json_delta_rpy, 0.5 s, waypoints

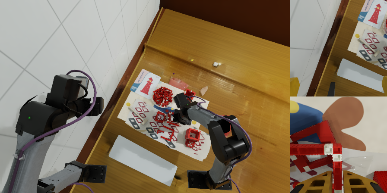R 306 -180 48, 3 0 -100, -27 -96 -1, 8. L 269 252 409, 48 -1 -88, 0 -100 1, 93. Camera 75 21 997, 36 1 -93, 5 -100 1

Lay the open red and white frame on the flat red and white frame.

{"right": {"position": {"x": 11.1, "y": 0.4, "z": 7.7}, "rotation": {"roll": -0.9, "pitch": -2.7, "yaw": 0.1}, "grip": 0.03}, "left": {"position": {"x": 0.0, "y": 0.0, "z": 0.1}}}
